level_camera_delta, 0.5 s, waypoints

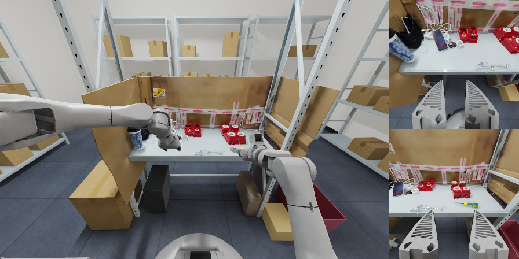R 274 472 618, 0 50 87, 100 0 0, 119. L -129 486 633, 0 82 57, 100 0 0, 67. Base. Camera 618, 0 48 88, 100 0 0

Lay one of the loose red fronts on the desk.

R500500500500500500500 L500500500500500500501 B522493500
